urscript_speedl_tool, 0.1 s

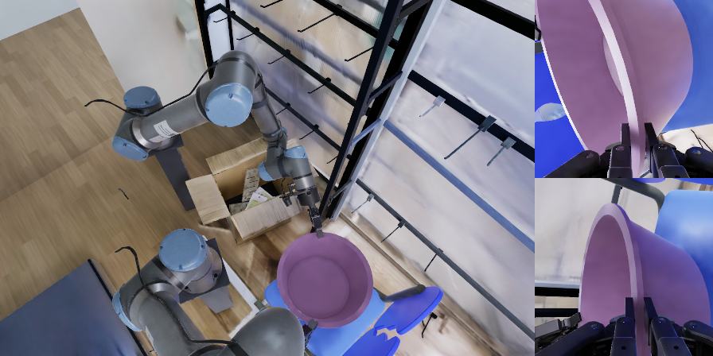R 138 1060 93, 62 38 69, -9 90 -42, 10. L 187 1069 391, 29 52 -81, 2 84 54, 14. Camera 1639, 0 86 50, 100 0 0

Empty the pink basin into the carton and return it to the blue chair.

speedl(in_tool([0.012, 0.033, 0.013, 0.00, 0.00, 0.00]), a=5) # right
rq_move(254) # right
speedl(in_tool([-0.005, 0.022, 0.029, 0.00, 0.00, 0.00]), a=5) # left
rq_move(254) # left
